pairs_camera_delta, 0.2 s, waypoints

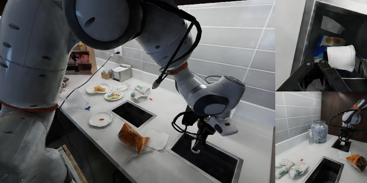R 270 247 626, -12 83 55, 48 -43 76, 46. Camera 569, -2 -88 -48

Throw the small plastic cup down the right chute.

position x=+14 y=+5 z=-4 rotation rx=-0.4 ry=+0.1 rz=-0.9 grip=+26
